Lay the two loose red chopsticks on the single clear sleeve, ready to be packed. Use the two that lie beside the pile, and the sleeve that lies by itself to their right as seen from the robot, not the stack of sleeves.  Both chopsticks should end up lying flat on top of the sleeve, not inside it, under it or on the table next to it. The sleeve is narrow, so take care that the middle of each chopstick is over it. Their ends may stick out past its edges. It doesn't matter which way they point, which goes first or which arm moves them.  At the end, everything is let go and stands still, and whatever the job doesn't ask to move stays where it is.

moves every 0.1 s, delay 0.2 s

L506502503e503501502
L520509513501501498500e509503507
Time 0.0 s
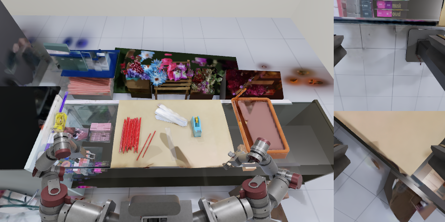C556 R611798353497595530573482566082e659755317 L380798347501600500600499506082e343751320

L541517525503503496500e519506512
L560524536505504495500e529507518
L575529543507507495500e538508521
L584532547510510496500e545507522
L590531549514512498500e551506521
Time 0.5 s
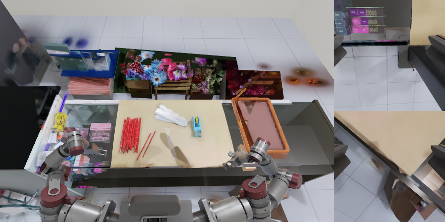C556 R611798353497596530573482566082e659755317 L404808362508599506600492499082e354754326

L591526546517515499500e552504518
L593521540518518499500e552503514
L587514532518518499500e548501509
L577507524517517499500e541500506
L560502515514515500500e531499503
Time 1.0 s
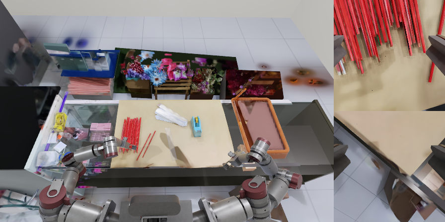C556 R611798353497595530573482566082e659755317 L450821385516593532595495470082e377756335

L536500508509509500500e519499501
L513500504503503500500e507500500
hold
L498500501
L497500501
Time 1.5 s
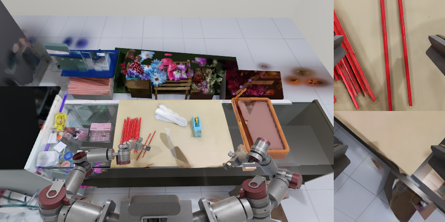C556 R611798353497595530572482566082e659755317 L468822389521588542590499456082e388756337

L497500502
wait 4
L499500500500500500460
L498500501500500500460
L499500501500500500460
L498501500500500500466
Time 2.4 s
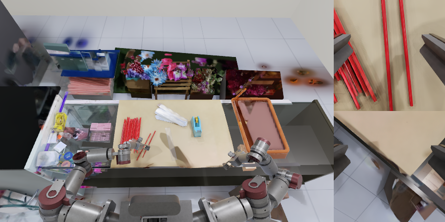C556 R611798353497595530572482566082e659755317 L467822390521588542590500456053e388756337

L498501500500500500480
L498501501500500500491
L498501501
L497501501
L497501501
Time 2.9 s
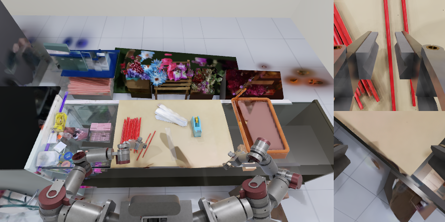C556 R611798353497595530572482566082e659755317 L466822390521588542590500456019e387756337

L498501501
L498501501500499500500
L498501501
L498501501
L498502501
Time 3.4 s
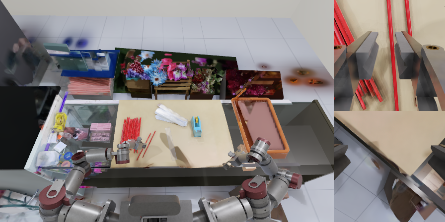C556 R611798353497595530572482566082e659755317 L466822390521588542590500456019e386756336

L498502501
L498502501
L498502501
hold
L500501500
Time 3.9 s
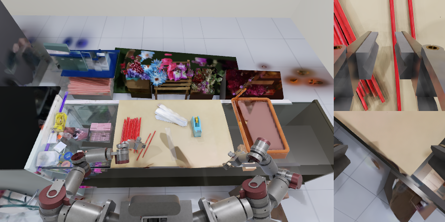C556 R611798353497595530572482566082e659755317 L465823391521588542590500456019e386756336

L500502500
L500503500
L500503500
L500502500
L500502500
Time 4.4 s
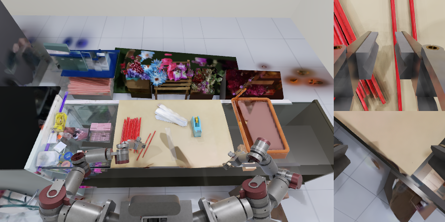C556 R611798353497595530572482566082e659755317 L465824391521588542590499456019e385757336

L500503500
L500503500
L500502500
L500502500
L500502500
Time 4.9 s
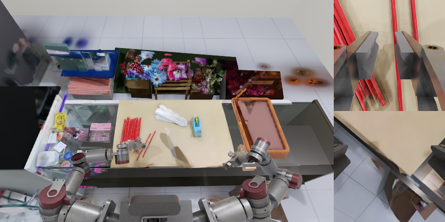C556 R611798353497595530572482566082e659755317 L464825391521588542590499457019e385757336

L500502500
L500502500
L500502499
L500502500
L500502500
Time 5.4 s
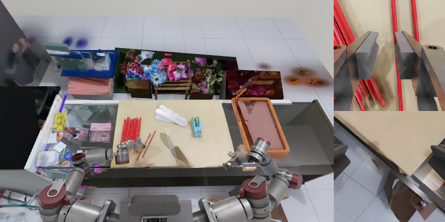C556 R611798353497595530572482566082e659755317 L464826391521588542590499456019e385757335

hold
L500502500
L500502500
L500502500
L500502500
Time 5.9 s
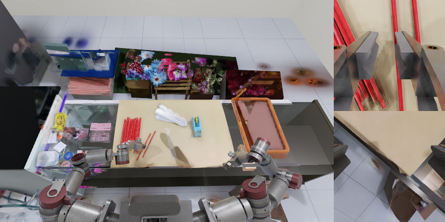C556 R611798353497595530572482566082e659755317 L464827391521588542590499456019e385758335

L500502500
L500502500
L500502500
L500502499
L500502499
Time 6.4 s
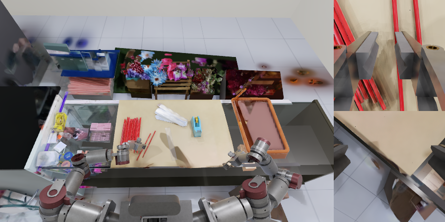C556 R611798353497595530572482566082e659755317 L464828391521588542590499456019e385758335

L500502500
L500502500
L500500500
hold
hold
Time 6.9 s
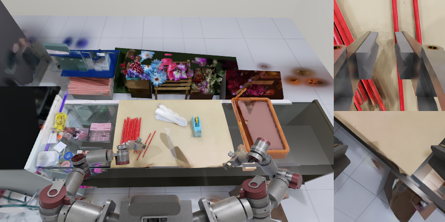C556 R611798353497595530572482566082e659755317 L465828391521588542590499456019e385758335

hold
L500499499500500500487
L500499499500500500487
L500500500500500500494
hold
L499494500
L500488500
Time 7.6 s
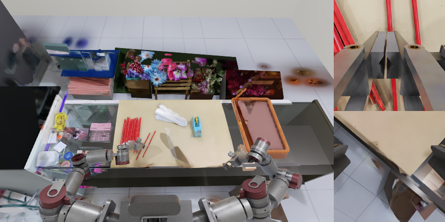C556 R611798353497595530572482566082e659755317 L465827391521588542590499456002e385758335

L500480500
L500474501
L501482501
L501493501
hold
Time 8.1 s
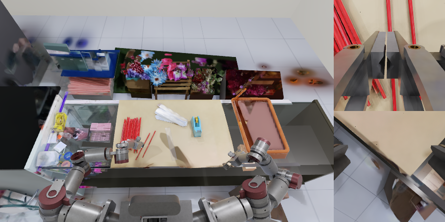C556 R611798353497595530572482566082e659755317 L464819391521588542590500456002e385755337

hold
hold
L501501500500500500516
L501502500500500500516
L501502500500500500511
L501502500
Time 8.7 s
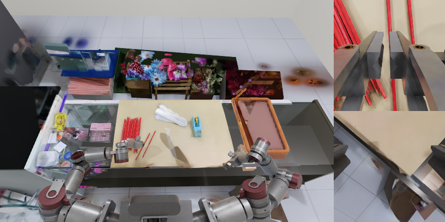C556 R611798353497595530572482566082e659755317 L464819391521588542590500457015e386755337

L502502500
L501501500
L501501500
L501502500
L501503500
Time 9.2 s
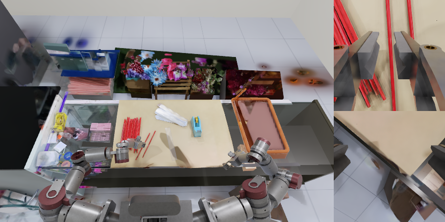C556 R611798353497595530572482566082e659755317 L465820391521588542590500457017e386755337

L501502500
L501502500
L502502500
L501503500
hold
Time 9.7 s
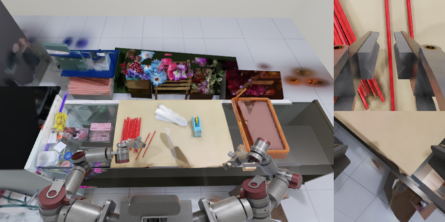C556 R611798353497595530572482566082e659755317 L465821391521588542590500456017e386755337

L501501500
L501502500
L501502500
L501502500500501500500
L501502500
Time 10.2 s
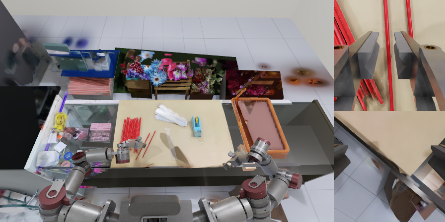C556 R611798353497595530572482566082e659755317 L466822391521588542590500456017e387756336

L500503500
L500503500
L501502500
L501502500
L500503500
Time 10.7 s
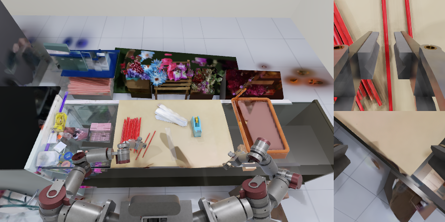C556 R611798353497595530572482566082e659755317 L466824391521588542590500456017e387756336

L500503500
L501502500
hold
L500502500
L500502500
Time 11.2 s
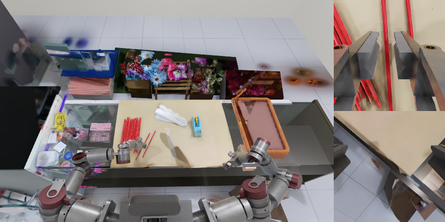C556 R611798353497595530572482566082e659755317 L466825391521588542590500456017e387757336

L500502500
L500502500
L500503500
L500503500
L500503500
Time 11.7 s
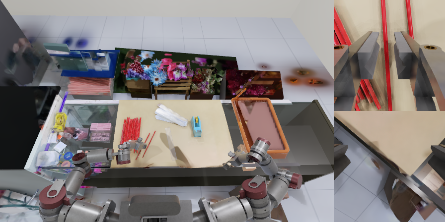C556 R611798353497595530572482566082e659755317 L466826391521588542590500456017e387757336

L500502500
L500502500
L500502500
L500503500
L500502500
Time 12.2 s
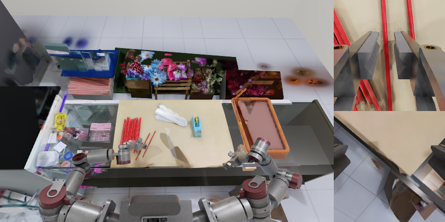C556 R611798353497595530572482566082e659755317 L466827391521588542590500456017e387758335

L500502500
hold
L500502500
hold
L500502500
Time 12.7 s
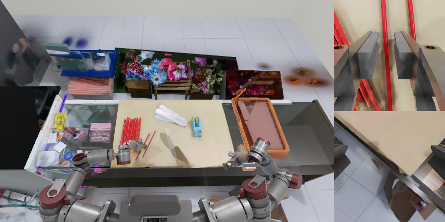C556 R611798353497595530572482566082e659755317 L466828391521588542590500456017e387758335

hold
L500502500
hold
L500502500
L500500500
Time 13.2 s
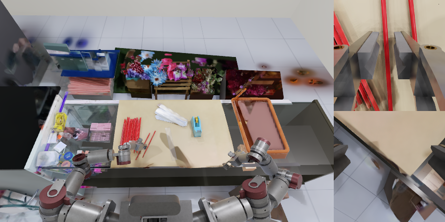C556 R611798353497595530572482566082e659755317 L466829391521588542590499456018e387758335

hold
hold
L499499499
L499498499
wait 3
L500499500500500500488
L500499500500500500488
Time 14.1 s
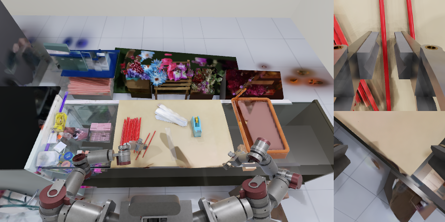C556 R611798353497595530572482566082e659755317 L467828391521588542590499455018e387758335

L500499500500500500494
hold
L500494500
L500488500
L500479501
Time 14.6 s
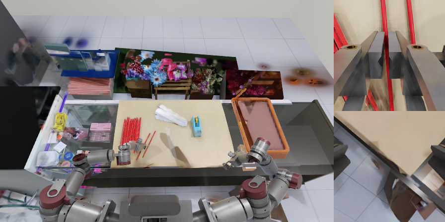C556 R611798353497595530572482566082e659755317 L466828390521588542590500455005e387758335

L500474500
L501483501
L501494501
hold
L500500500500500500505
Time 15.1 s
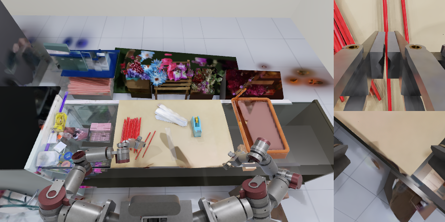C556 R611798353497595530572482566082e659755317 L466819391521588542590500455002e387754337

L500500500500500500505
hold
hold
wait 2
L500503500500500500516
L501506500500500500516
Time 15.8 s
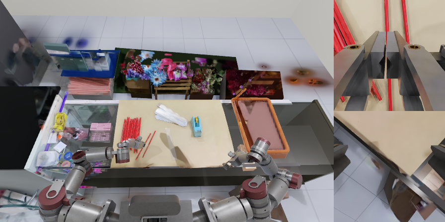C556 R611798353497595530572482566082e659755317 L466819391521588542590500455002e387755337

L501507499500500500510
L500506499
L500505500
L501505500
L501505500
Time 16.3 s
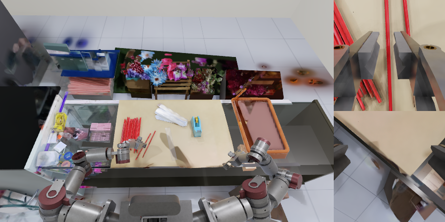C556 R611798353497595530572482566082e659755317 L466822391521588542590500456016e387756337

L500504499
L500504499
L500504500
L500503500
L500503500
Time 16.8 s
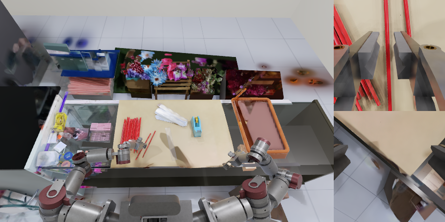C556 R611798353497595530572482566082e659755317 L466824391521588542590500456016e387756336

L500502500
L500502500
L500503500
L500503500
L500502500
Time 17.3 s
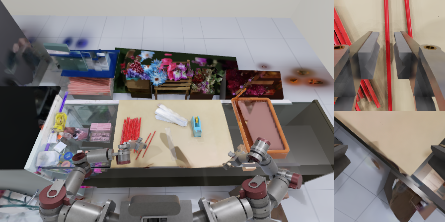C556 R611798353497595530572482566082e659755317 L466825391521588542590500456016e387757336

L500502500
L500503500
L500503500
L500503500
L501503500
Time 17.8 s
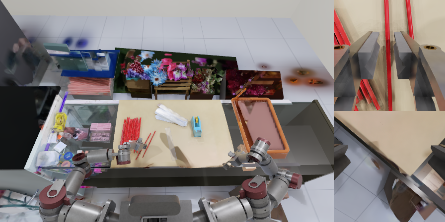C556 R611798353497595530572482566082e659755317 L466826391521588542590500456016e387757335

L501501499
L500500499
hold
hold
hold
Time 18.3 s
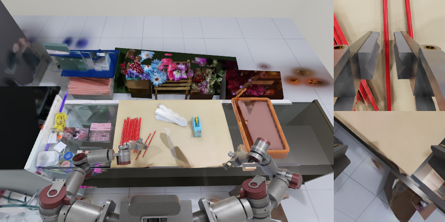C556 R611798353497595530572482566082e659755317 L467827391521588542590499455016e387758335

hold
L500501500
L500501501
L500501500
L500501500
L500502500
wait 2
L500501500
L500502500
hold
L500501500
L500501500
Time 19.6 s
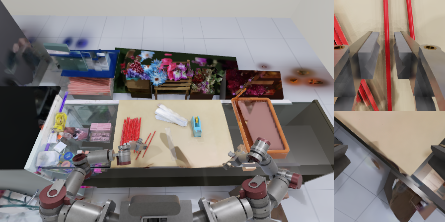C556 R611798353497595530572482566082e659755317 L467828391521588542590500456016e387758335

L500502500
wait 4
L500499499
L500498499
hold
hold
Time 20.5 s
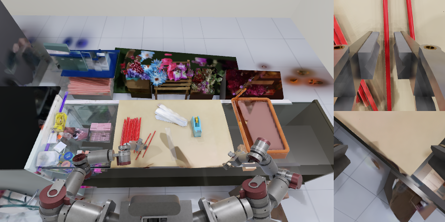C556 R611798353497595530572482566082e659755317 L467828390521588542590500455016e387758335

hold
L500501500500500500489
L500501500500500500489
L500500500500500500495
hold
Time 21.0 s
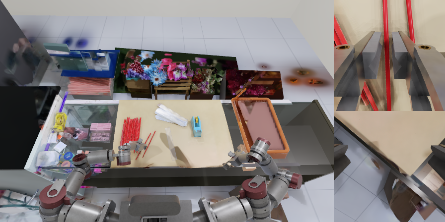C556 R611798353497595530572482566082e659755317 L467828390521588542590500455004e387758335

hold
hold
hold
hold
L500501500
L500502500
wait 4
L500497499
L499493500
L500488500
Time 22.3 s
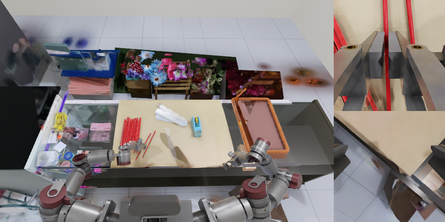C556 R611798353497595530572482566082e659755317 L467828390521588542590500456004e387758335

L501484500
L501482501
L500482501
L500489501
L501496500
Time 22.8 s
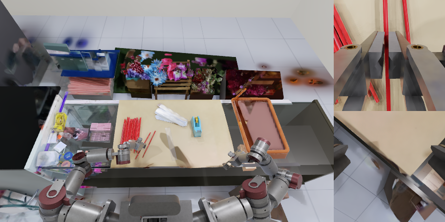C556 R611798353497595530572482566082e659755317 L467821390521588542590500456004e387756336

hold
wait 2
L504500501500499499500e502500500
L513502503499495496500e510500500
L526504505498490493500e519500500
L538506506498487491500e529500499
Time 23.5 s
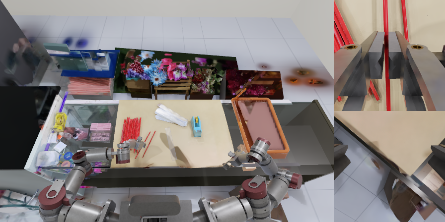C556 R611798353497595530572482566082e659755317 L468821391522588542591497459004e390755337

L547505506499485489500e535499497
L554504505499483487500e540498495
L556501505499483486500e542497492
L557498504499483486500e543496490
L554496502499485486500e541495488
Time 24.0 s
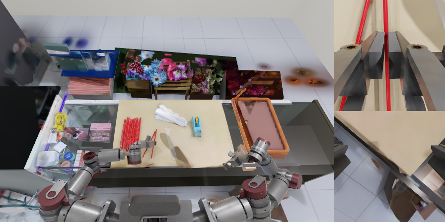C556 R611798353497595530572482566082e659755317 L491823395527584547596475490004e406754335

L550494500500487487500e536494488
L541493499500489489500e530494488
L531492499500493492500e522496490
L519495499500496495500e513498494
L508498499e505499498
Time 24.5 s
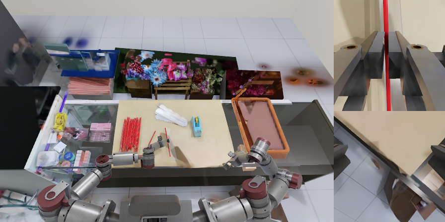C556 R611798353497595530572482566082e659755317 L513821397532578553588455513004e422752331

L502499499
hold
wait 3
L504505501
L507510502
L508511501
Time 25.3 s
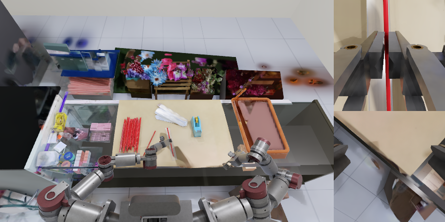C556 R611798353497595530572482566082e659755317 L516821398533577554587453514004e425751329

L506508499
L504506499e503494501
L503506499e503493503
L501501502501500500513
L500500501500499500513
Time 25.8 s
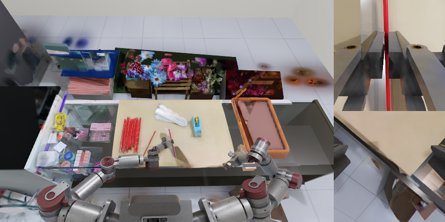C556 R611798353497595530572482566082e659755317 L519825397533577554587453514004e429751328

L500500501500500500509
hold
hold
hold
hold
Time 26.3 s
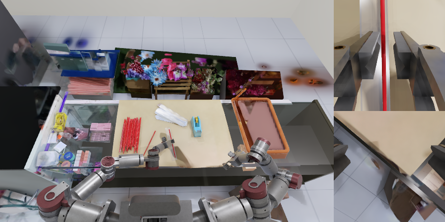C556 R611798353497595530572482566082e659755317 L519825398533577554587453514016e428750328

L497494499
L493488499
L488481500
L486475500
L491484501e489489512
L496495502e496492507
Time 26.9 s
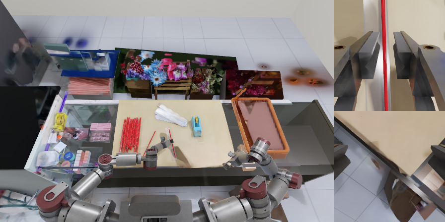C556 R611798353497595530572482566082e659755317 L515818396533577554587453514016e425749331

L498499502
hold
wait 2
L498500501500501501500e499500501
L492502502501504504500e494499504
L483504503502508507500e487497508
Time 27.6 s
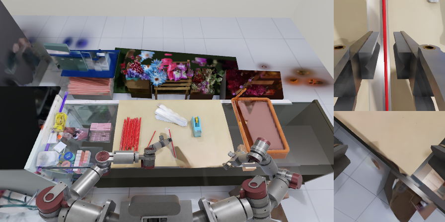C556 R611798353497595530572482566082e659755317 L514817397533577554587453513016e421746335

L474506505503512511500e480496511
L467507506503515513500e476494513
L462508505503517514500e472493514
L458508504502518515500e469492513
L457508502502519515500e469492512
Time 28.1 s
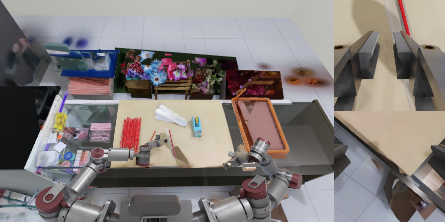C556 R611798353497595530572482566082e659755317 L501820397530581550595472488016e412744339

L459507500501518514500e470491510
L460507498501516512500e472492508
L466505497500513510500e475493506
L473505497500510508500e482494504
L485502498500506504500e489496502
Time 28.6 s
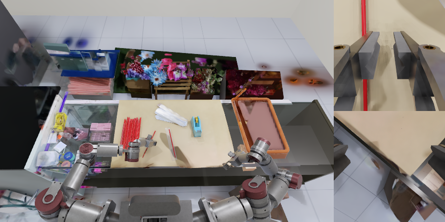C556 R611798353497595530572482566082e659755317 L481824395524587542590496456016e399740343

L493501500e495499501
L498500501
hold
hold
hold
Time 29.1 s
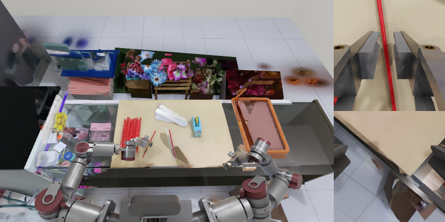C556 R611798353497595530572482566082e659755317 L478825395523588541587499451016e395739344

L500501500
L500502500
L499502500
L499502500
L500503500
L500503500
L500503500
L500503500
L500503500
